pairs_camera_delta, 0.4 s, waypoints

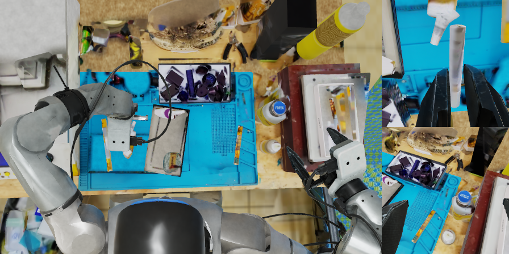R 228 28 651, -38 -70 60, 91 -39 13, 82. L -160 -31 836, -9 8 99, -99 -7 -9, 10. Camera 901, 8 -7 -99

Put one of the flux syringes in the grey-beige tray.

R: position x=+0 y=+0 z=+0 rotation rx=+0.0 ry=+0.0 rz=+0.0 | L: position x=+55 y=+90 z=+7 rotation rx=-0.5 ry=+0.9 rz=+2.9 grip=-10
